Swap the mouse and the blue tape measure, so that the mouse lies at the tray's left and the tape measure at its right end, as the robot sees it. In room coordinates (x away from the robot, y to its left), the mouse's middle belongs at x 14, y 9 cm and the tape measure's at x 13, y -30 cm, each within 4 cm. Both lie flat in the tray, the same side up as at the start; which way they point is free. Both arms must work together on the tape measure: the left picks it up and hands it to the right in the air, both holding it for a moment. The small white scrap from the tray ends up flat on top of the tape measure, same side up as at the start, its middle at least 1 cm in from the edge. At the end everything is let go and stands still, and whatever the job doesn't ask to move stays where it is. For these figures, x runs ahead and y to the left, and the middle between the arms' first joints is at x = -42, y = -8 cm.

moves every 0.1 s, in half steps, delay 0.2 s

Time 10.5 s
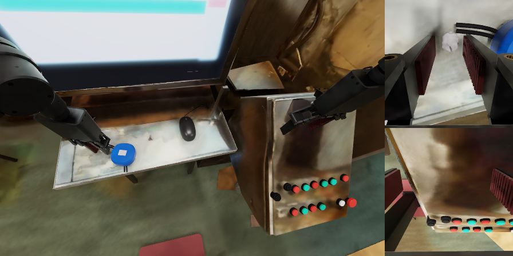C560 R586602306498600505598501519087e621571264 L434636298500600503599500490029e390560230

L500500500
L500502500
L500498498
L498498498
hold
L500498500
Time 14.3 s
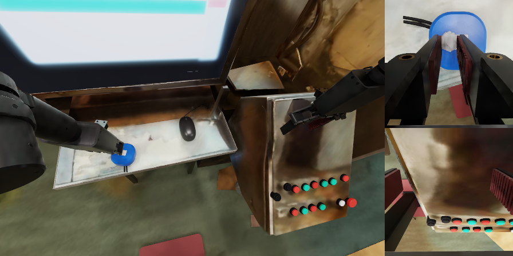C560 R586602306498600505598501519087e621571264 L452625293501597524600500494016e392566226

L504514499
L502508500
hold
L500500500502500500540
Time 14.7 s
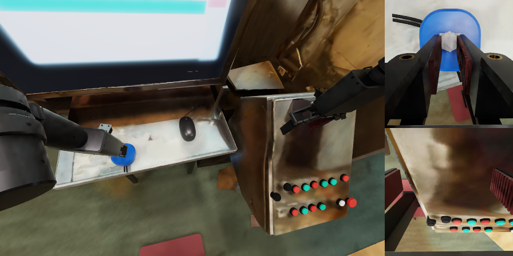C560 R586602306498600505598501519087e621571264 L453627293501597525600500494016e393568225

L500498500502500500540
L501488496506500499540
L501478494510500500540
L498478487520500500528
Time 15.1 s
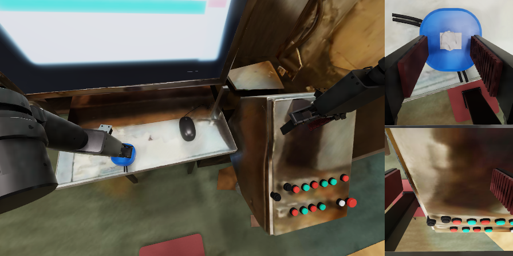C560 R586602306498600505598501519087e621571264 L454626293502596527600500494057e392569224

L497482483531500498516
L498484479533502498500
L497486475531502498500
L498488479525500499500
